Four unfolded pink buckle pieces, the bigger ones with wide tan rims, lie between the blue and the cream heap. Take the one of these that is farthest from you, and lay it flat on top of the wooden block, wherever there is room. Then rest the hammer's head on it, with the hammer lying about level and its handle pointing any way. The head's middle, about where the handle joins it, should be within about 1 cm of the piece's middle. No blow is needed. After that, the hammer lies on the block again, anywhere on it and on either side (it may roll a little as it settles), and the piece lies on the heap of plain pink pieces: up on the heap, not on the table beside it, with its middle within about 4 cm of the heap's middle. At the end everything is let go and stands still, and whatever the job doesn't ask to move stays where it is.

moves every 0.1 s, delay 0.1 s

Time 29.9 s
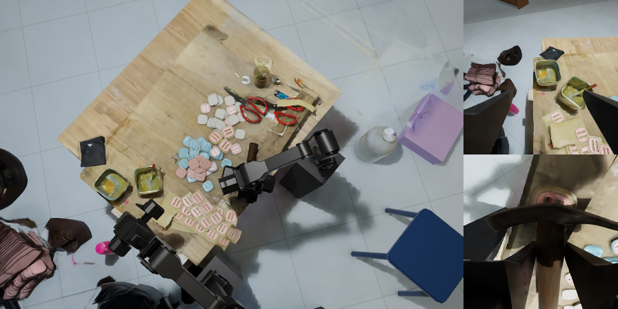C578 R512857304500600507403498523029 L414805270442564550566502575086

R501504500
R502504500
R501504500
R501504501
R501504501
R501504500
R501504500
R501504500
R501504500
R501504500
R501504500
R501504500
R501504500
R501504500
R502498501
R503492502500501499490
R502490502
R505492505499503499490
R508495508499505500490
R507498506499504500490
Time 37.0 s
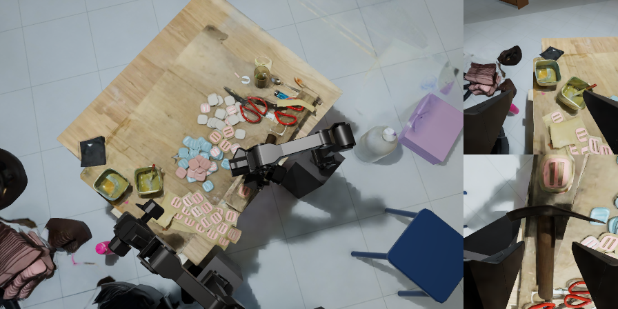C578 R521844313500600503410499543057 L414805270442564550566502575086

R491505490500501501500
R472518466502503503500
R460529445503504505500
R468526449502504505500
R486513475501502503500
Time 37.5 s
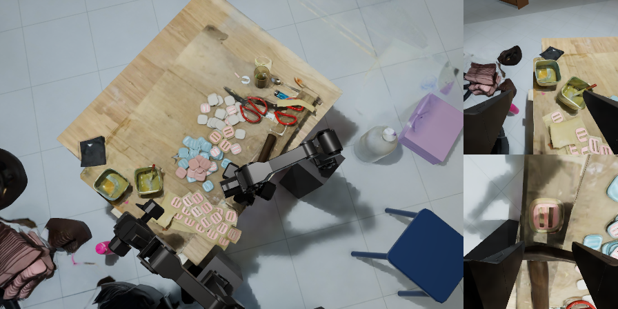C578 R511852298496600505412494546057 L414805270442564550566502575086

R497502495
R500500501
hold
hold
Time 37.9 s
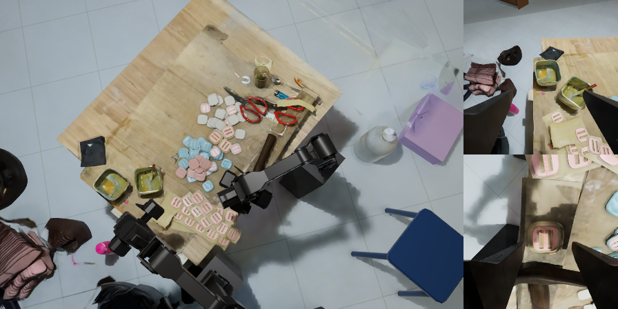C578 R509854294495600506412493547057 L414805270442564550566502575086

R500502500500500500486
R500505500500500500486
R500506500
R500505500500500500505
R501505501
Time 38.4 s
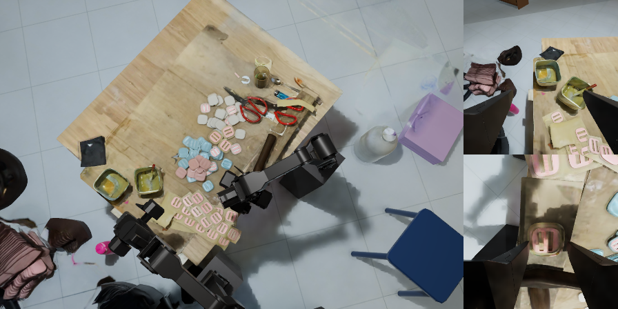C578 R509855294494600506412492547044 L414805270442564550566502575086

R501505501
R500505500
R500505500
R500505500
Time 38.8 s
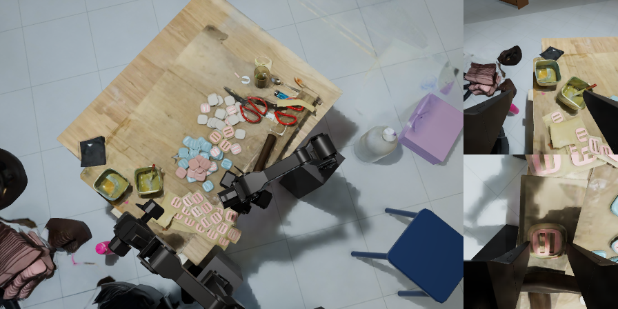C578 R509857295494600506412492547042 L414805270442564550566502575086

R501506500500500501500
R501505500
R500505500
R500505500
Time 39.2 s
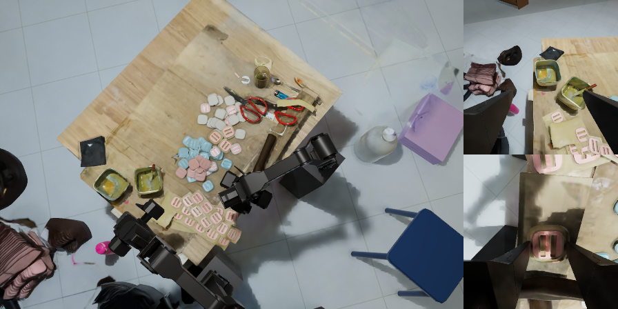C578 R509859295494600506412492547042 L414805270442564550566502575086

R501504500
R501503500
R501503500
R501503500
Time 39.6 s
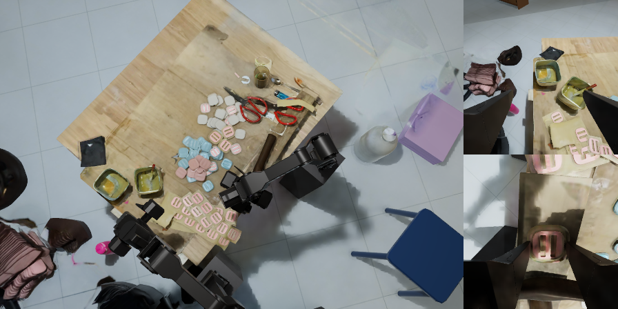C578 R509859295493600506412491547042 L414805270442564550566502575086

R501503500
R501503500
R501503500
R501503500
R501503500
R501503500
R501503500
R501503500
R501503500
R501503500
R501503500501499499495
R501503500501499499495
R500502500501500500495
R500502501500500500495
R501503501500500499495
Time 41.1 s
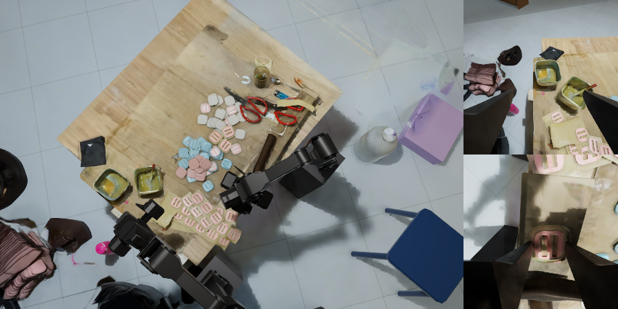C578 R509859294493600506412491547038 L414805270442564550566502575086

R500503501500500499495
R500503501501500499495
R500503500501500499495
R501502500500500499495
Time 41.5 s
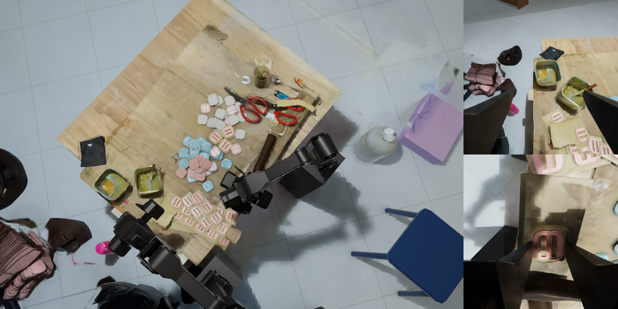C578 R509859294493600506412491547036 L414805270442564550566502575086

R501503501500500500508
R501503501
R501503501
R500503501
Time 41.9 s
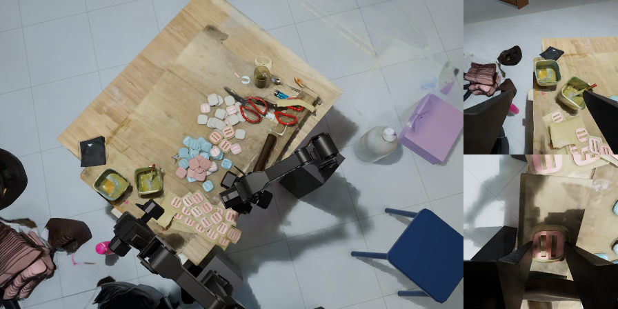C578 R509859294492600505412490547035 L414805270442564550566502575086

R501503500
R501502500
R501503501
R500503501
R501503501
R501502500
R501497501
R501491501
R500487500
R500489500
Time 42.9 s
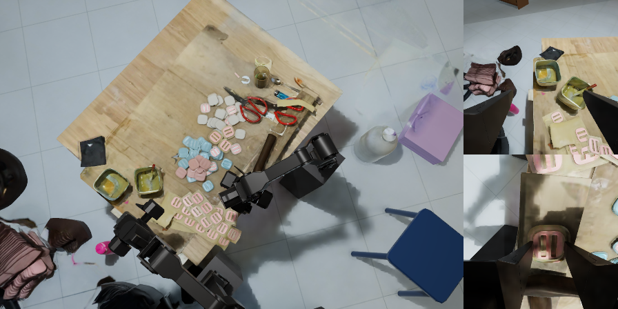C578 R509857295493600506412491547035 L414805270442564550566502575086

R500495500
hold
hold
hold
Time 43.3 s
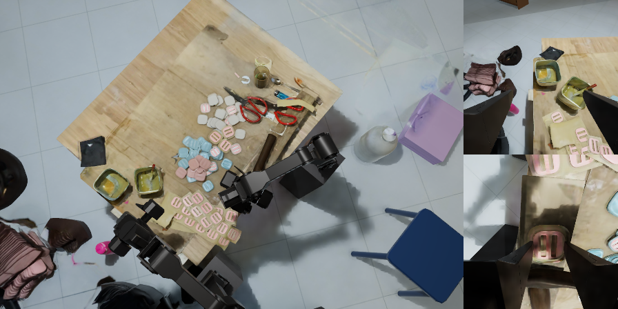C578 R509855295493600506412491547035 L414805270442564550566502575086

R496499500
R485498502499502500500
R471497506499505500500
R458498511498507500500
R449500517497508500500
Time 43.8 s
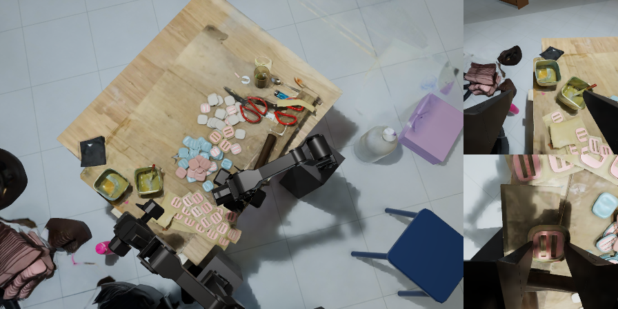C578 R501854296493600506414491551035 L414805270442564550566502575086

R445502524497508500500
R445505530497509501500
R448507534497509501500
R454509536497508502500
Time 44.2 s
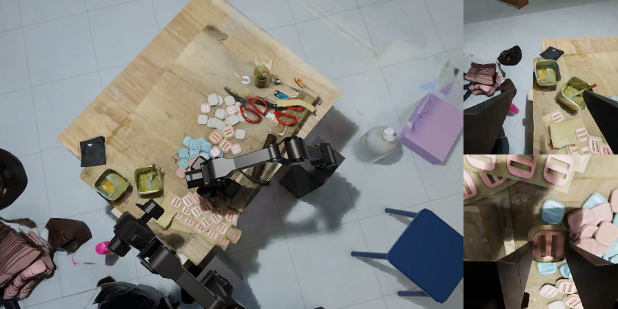C578 R479856307493600503421493561035 L414805270442564550566502575086

R463510534497507501500
R473509528498505501500
R485507517499503500500
R495503507
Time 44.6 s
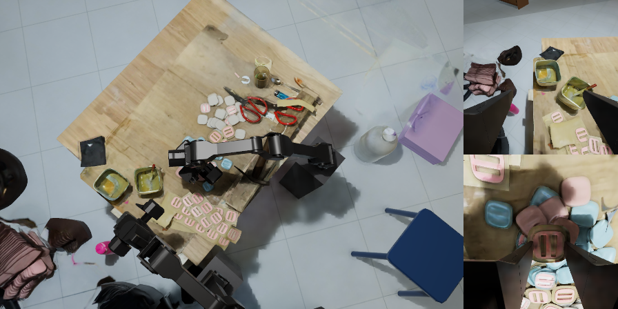C578 R466860319492600500428494569035 L414805270442564550566502575086

hold
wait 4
R500502499
R500503499
R500505500500500499500
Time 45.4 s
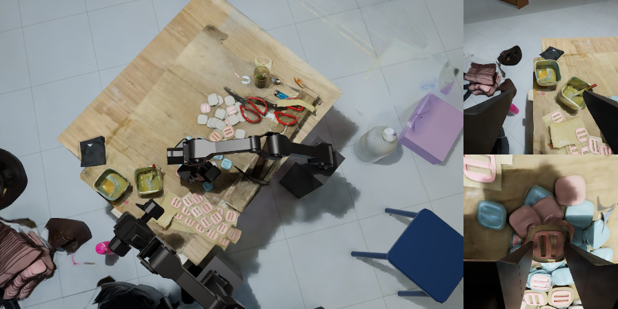C578 R465861320492600500428494569035 L414805270442564550566502575086

R500505501
R500505500500500498500
R501505500
R501505500
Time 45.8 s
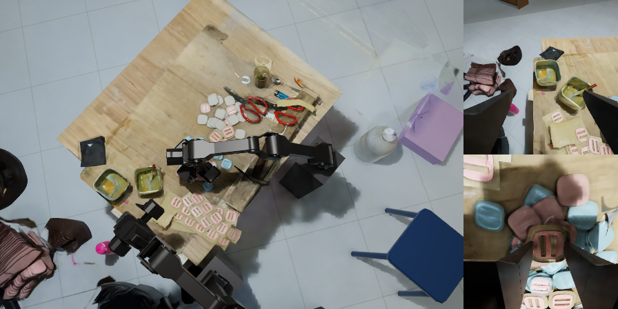C578 R465863320493600500428495569035 L414805270442564550566502575086

R501505500500500499500
R500503500
hold
hold
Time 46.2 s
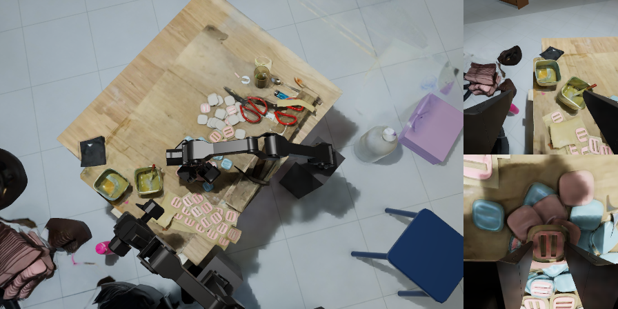C578 R465864320494600500428496569035 L414805270442564550566502575086

hold
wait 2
R500495500500500500530
R500489501500500501530
R499484500500500502518
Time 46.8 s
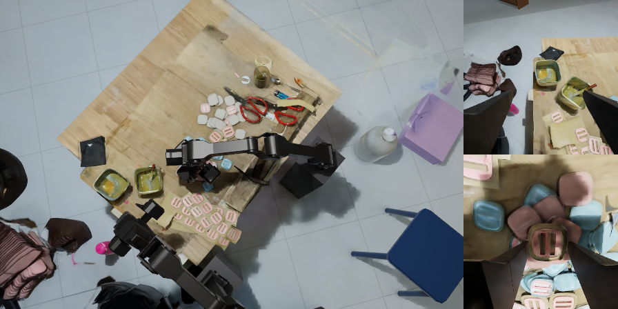C578 R465863320495600500428496569057 L414805270442564550566502575086

R502484500
R504485501500500502500
R505485501
R505486501500500502500
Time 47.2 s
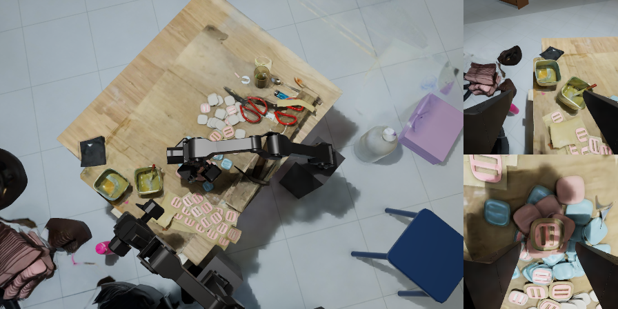C578 R466857320492600500428495569065 L414805270442564550566502575086

R505485500500500503500
R505485500
R504486500500500502500
R503489500
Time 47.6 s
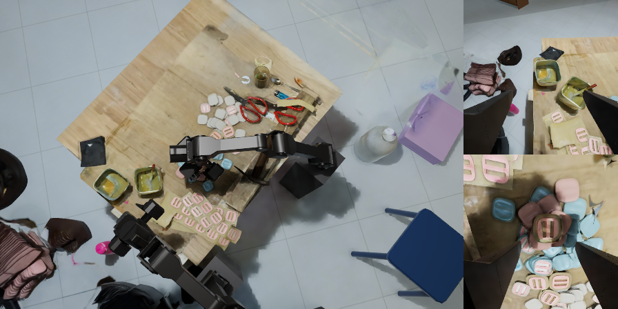C578 R468851320489599499428493569065 L414805270442564550566502575086

R502494500
R501498500
hold
hold
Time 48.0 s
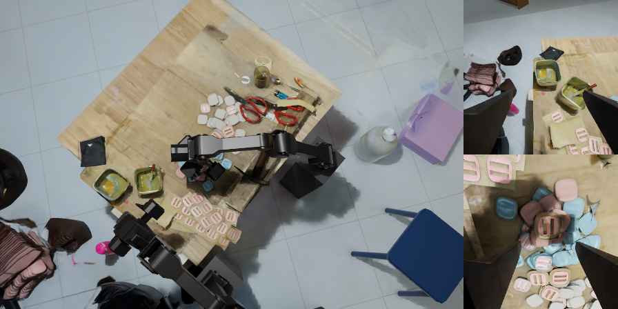C578 R469849320489599499428492569065 L414805270442564550566502575086

hold
hold
hold
hold
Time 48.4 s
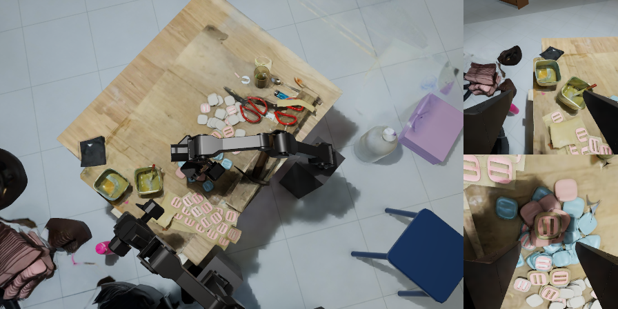C578 R469849320489599499428492569065 L414805270442564550566502575086

hold
hold
hold
hold
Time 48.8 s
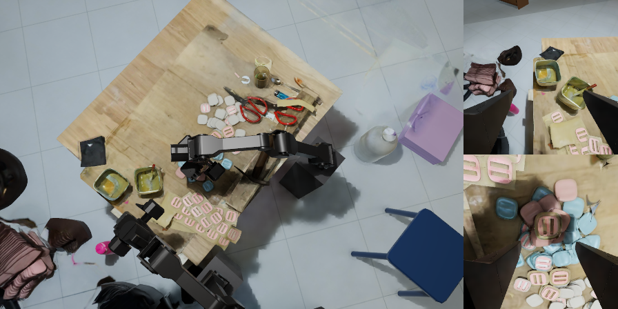C578 R469849320488599499428492569065 L414805270442564550566502575086

hold
hold
hold
hold
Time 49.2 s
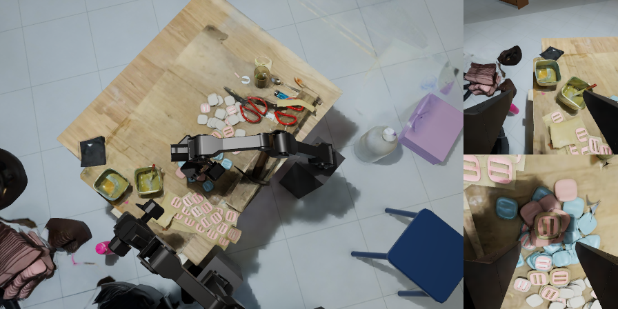C578 R469849320488599499428492569065 L414805270442564550566502575086

done
